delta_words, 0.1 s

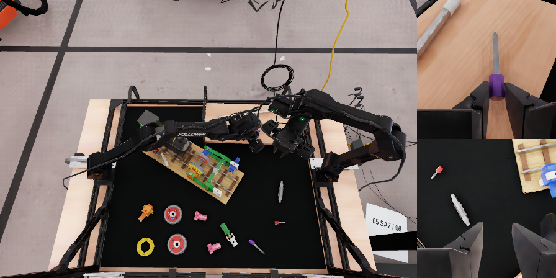R 239 823 319, -24 90 -37, -74 7 66, 24. L 197 965 471, 66 66 35, 45 1 -89, 12. Camera 1043, -1 91 41, 100 1 0

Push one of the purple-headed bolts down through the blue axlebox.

R right 0 tipaway 0 close 1 L up 12 tipaway 0 close 10
